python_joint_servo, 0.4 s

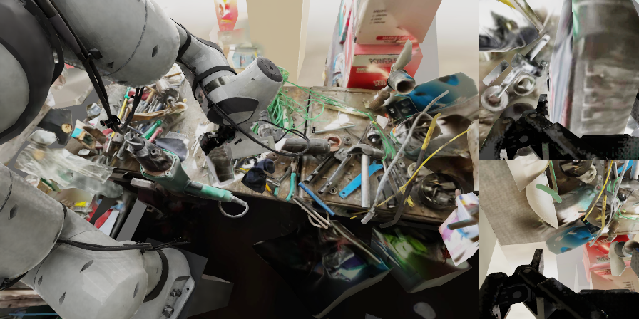R joints -6 -63 -6 -160 -1 126 -10, 349 -368 392, 49 0 -87, 3 100 1, 88. L joints -12 9 -6 -143 33 127 -89, 381 272 61, -18 49 -85, -64 60 48, 83. Camera 61 -8 700, 41 27 -87, 31 -94 -15
right.servo_j([-0.109, -1.103, -0.100, -2.792, -0.016, 2.199, -0.178])
right.gripper.move(0.088)
left.servo_j([-0.205, 0.163, -0.100, -2.491, 0.571, 2.223, -1.549])
left.gripper.move(0.083)

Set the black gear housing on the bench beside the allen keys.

left.servo_j([-0.247, 0.086, -0.141, -2.407, 0.476, 2.056, -1.501])
left.gripper.move(0.088)
